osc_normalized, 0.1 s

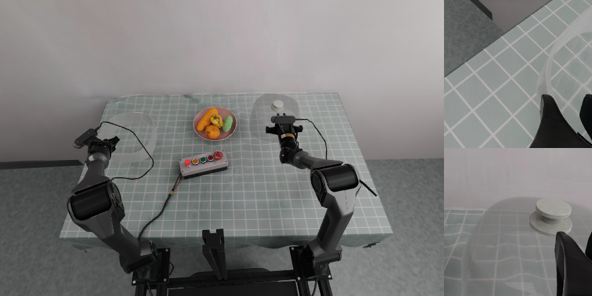R 510 -226 143, 99 -2 -15, -2 -100 1, 17. L 390 490 115, 48 43 -76, 72 -69 7, 24. Camera -107 10 884, 54 1 -84, -2 -100 -2

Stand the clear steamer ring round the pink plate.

[0.000, 0.000, 0.000, 0.000, 0.000, 0.000, 0.64, 0.030, 0.029, -0.042, 0.000, 0.000, 0.000, 0.53]
